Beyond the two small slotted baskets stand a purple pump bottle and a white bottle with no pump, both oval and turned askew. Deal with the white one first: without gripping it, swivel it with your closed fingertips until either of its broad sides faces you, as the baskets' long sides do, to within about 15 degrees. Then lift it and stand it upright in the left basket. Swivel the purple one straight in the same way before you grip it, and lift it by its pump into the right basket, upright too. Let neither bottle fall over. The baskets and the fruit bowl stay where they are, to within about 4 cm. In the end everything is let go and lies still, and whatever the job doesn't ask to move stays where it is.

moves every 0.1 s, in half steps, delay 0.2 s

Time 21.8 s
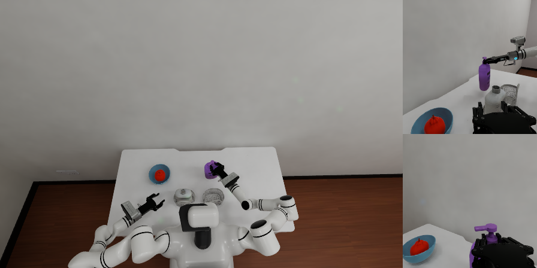C557 R516801392443520580581499558027e605754317 L442807343569531566569501427047e389742253

R510440404502506504490
R510454402502506504490
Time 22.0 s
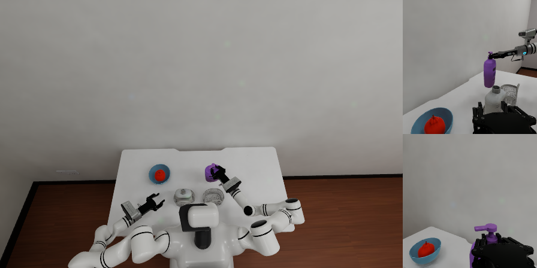C557 R516794382444519580582499557027e609753313 L442807343569531566569501427047e389742253

R507474414
R504484426502504504490
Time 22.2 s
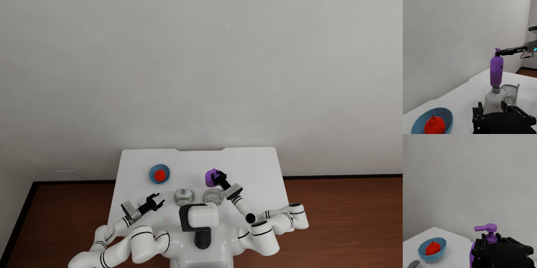C557 R517791371445520581583499556027e611754307 L442807343569531566569501427047e389742253

R503490446504504504490
R500490460504504504490
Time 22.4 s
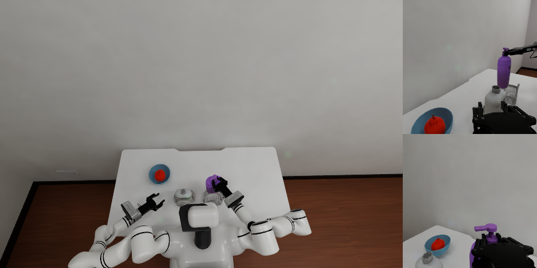C557 R518791363446520581583499556027e612756301 L442807343569531566569501427047e389742253

R501486484506502502490
R500484498
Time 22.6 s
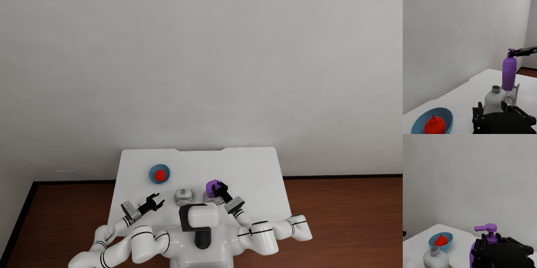C557 R518792358446520582584500555027e612758297 L442807343569531566569501427047e389742253

R500482506
R500484504
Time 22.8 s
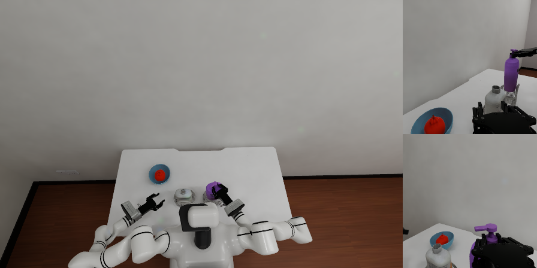C557 R518792357446520582584500555027e611759296 L442807343569531566569501427047e389742253

R500484504
R500482504
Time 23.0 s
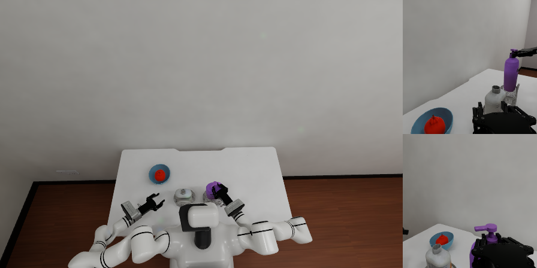C557 R518792357446520582584500555027e611759296 L442807343569531566569501427047e389742253

R500488504
R500492502
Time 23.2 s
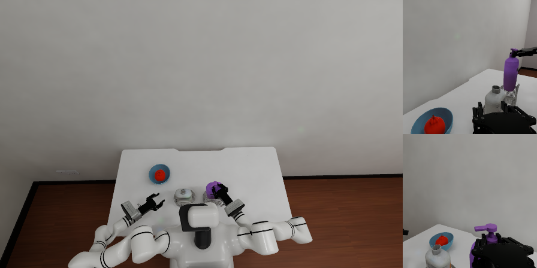C557 R518791358446519582584500555027e611759296 L442807343569531566569501427047e389742253

R500494502
R500496502
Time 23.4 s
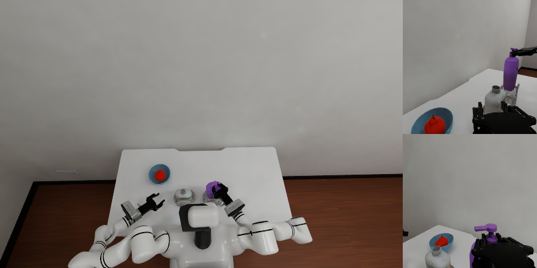C557 R518790358446518582584500555027e611759296 L442807343569531566569501427047e389742253

hold
hold
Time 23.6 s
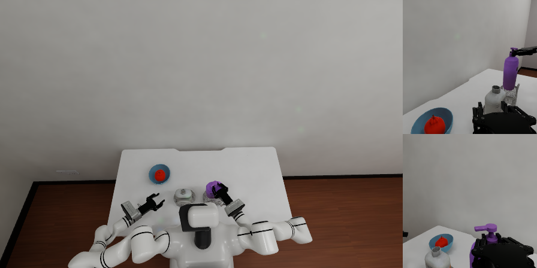C557 R518790358446518582584500555027e611759296 L442807343569531566569501427047e389742253

hold
R500532500
R500564498498498502490
R500594496
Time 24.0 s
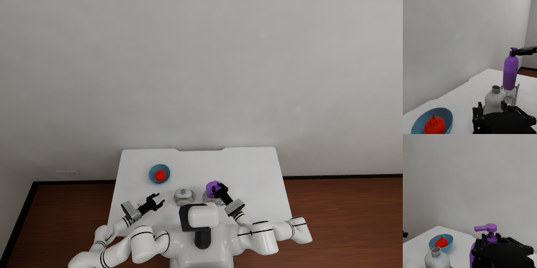C557 R518791358446517583584500554027e611760296 L442807343569531566569501427047e389742253

R496600496
R496584496
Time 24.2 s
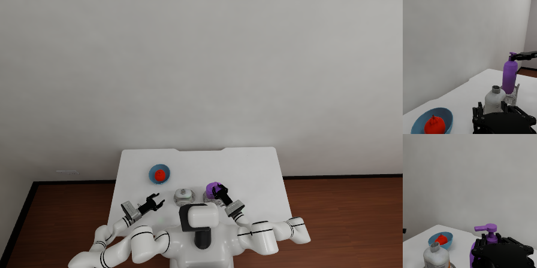C557 R519801358446518582584502555027e609762296 L442807343569531566569501427047e389742253

R496564498
R500544500
